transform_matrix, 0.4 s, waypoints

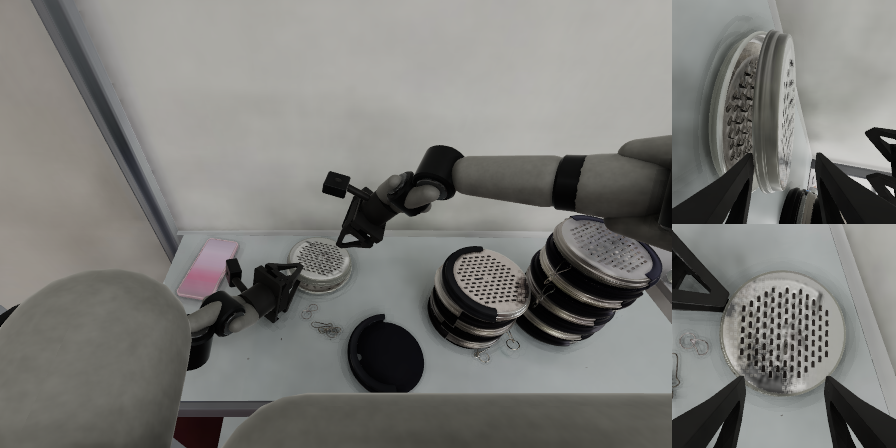R 525 32 126, 14 55 -82, 97 -25 0, 50. L 478 131 53, 76 -58 -28, 22 -18 96, 39. Base. Camera 65 63 618, 71 -2 -71, -1 -100 2
right matrix: 0.206 0.968 0.140 0.525 0.795 -0.249 0.554 0.032 0.571 -0.003 -0.821 0.126; gripper: 0.050
left matrix: 0.607 0.217 0.764 0.478 0.794 -0.184 -0.579 0.131 0.015 0.959 -0.285 0.053; gripper: 0.039
base: 0.000 0.000 0.000

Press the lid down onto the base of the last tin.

right matrix: 0.194 0.970 0.145 0.525 0.798 -0.242 0.553 0.032 0.571 0.009 -0.821 0.126
left matrix: 0.604 0.218 0.767 0.470 0.797 -0.172 -0.579 0.133 0.005 0.961 -0.277 0.047; gripper: 0.040
